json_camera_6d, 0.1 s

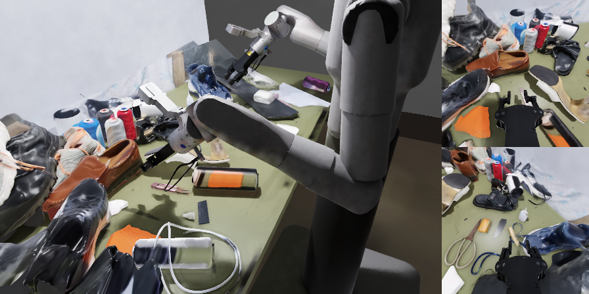R 35 -261 1284, -67 70 25, -35 -59 72, 39. L -170 40 856, -58 37 73, 61 -40 68, 38. Camera 581, -1 -86 -52
{"right": {"position": [0.035, -0.261, 1.284], "rotation": [-0.653, -0.395, -0.646, -0.355, -0.594, 0.722], "gripper": 0.039}, "left": {"position": [-0.170, 0.040, 0.856], "rotation": [-0.547, -0.837, -0.007, 0.607, -0.403, 0.685], "gripper": 0.038}}

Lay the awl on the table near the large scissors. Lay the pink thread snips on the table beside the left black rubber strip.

{"right": {"position": [0.020, -0.230, 1.299], "rotation": [-0.616, -0.240, -0.750, -0.550, -0.550, 0.628], "gripper": 0.038}, "left": {"position": [-0.145, 0.062, 0.882], "rotation": [-0.615, -0.788, 0.019, 0.572, -0.429, 0.699], "gripper": 0.038}}
